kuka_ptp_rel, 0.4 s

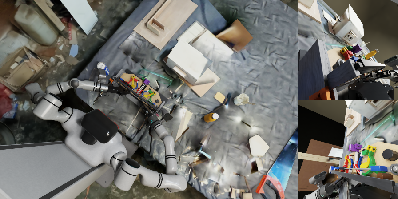R joints 15 77 -135 -97 -47 -28 162, 302 -38 90, 29 86 -42, 10 -46 -88, 0. L joints 9 -90 120 108 -100 -28 -337, 302 67 88, 51 -77 -39, -36 -60 71, 0. Camera 179 -200 1321, 14 11 -98, 63 -78 0

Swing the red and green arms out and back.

R: PTP_REL {A1 -2.00, A2 -0.71, A3 -0.44, A4 -2.25, A5 -0.51, A6 0.84, A7 -0.58}
L: PTP_REL {A1 2.61, A2 0.25, A3 0.28, A4 1.53, A5 -0.32, A6 -0.18, A7 1.75}
